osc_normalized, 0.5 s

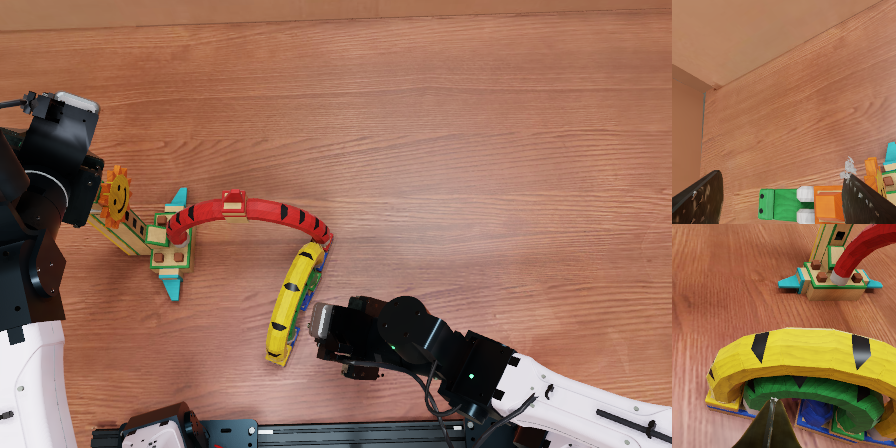R 150 57 136, 28 83 -48, 96 -23 18, 0. L 316 333 355, 79 21 -57, -14 -85 -51, 55. Camera 19 24 908, 34 1 -94, -2 -100 -1

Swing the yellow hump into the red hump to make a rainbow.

[-0.064, -0.076, -0.406, -0.223, -0.101, 0.189, 1.00, 0.000, 0.000, 0.000, 0.000, 0.000, 0.000, -0.20]
